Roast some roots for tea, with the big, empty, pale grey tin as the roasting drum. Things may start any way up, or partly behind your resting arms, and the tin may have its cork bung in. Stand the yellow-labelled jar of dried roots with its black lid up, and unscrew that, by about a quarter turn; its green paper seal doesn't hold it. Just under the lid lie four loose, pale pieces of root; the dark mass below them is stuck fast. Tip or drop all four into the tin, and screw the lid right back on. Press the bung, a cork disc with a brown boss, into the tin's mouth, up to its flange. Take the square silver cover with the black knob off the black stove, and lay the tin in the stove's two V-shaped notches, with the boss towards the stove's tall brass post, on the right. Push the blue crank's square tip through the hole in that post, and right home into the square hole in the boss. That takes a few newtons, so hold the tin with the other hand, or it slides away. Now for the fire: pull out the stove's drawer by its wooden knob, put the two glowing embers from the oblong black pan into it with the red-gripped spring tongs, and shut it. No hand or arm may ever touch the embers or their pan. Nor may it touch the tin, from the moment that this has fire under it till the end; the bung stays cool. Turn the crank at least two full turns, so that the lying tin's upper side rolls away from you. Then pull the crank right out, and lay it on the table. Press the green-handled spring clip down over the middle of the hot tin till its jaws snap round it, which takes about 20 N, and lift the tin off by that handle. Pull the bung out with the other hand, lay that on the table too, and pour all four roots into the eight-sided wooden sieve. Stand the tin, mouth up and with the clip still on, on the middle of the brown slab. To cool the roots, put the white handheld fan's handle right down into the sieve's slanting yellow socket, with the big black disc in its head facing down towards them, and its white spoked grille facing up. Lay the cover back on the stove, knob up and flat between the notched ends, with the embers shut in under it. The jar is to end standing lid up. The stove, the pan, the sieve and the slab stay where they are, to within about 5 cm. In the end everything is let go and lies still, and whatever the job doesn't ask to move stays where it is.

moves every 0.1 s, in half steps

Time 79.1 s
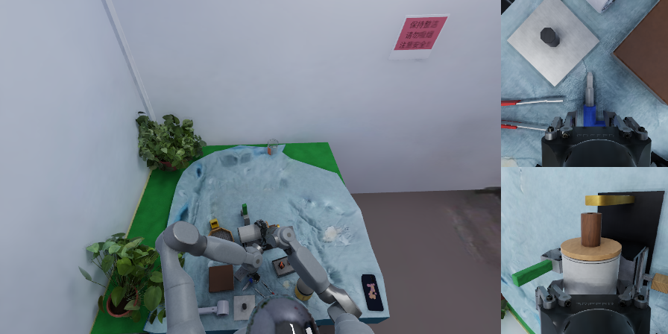C548 R500810414460578549520559422082e585781310 L494835359499600501426499567043e430694348

R504518500 L506432498
R502518500 L508420525507508488500
R500520498e522490507 L509424543513514481500
R500516496498500498521e525486512 L505430552515516479507e444446462
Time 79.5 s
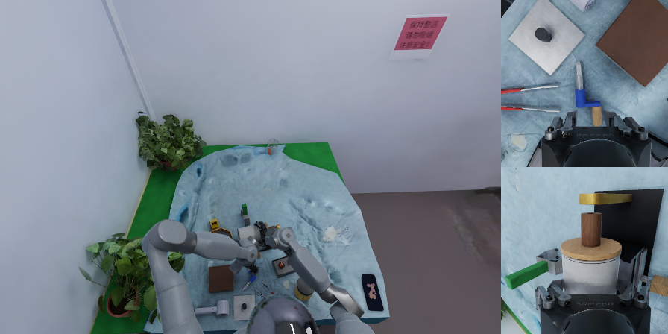C548 R500813413460578548520559422082e587781310 L494822365506600506430500571043e424685344

R506506500500500496521 L509432555515518477507e452448461
R504502500500500498518 L501438554511516479515
R504504498500500500506 L501446548509516483512
R517476483 L501448550507516484518e484462475
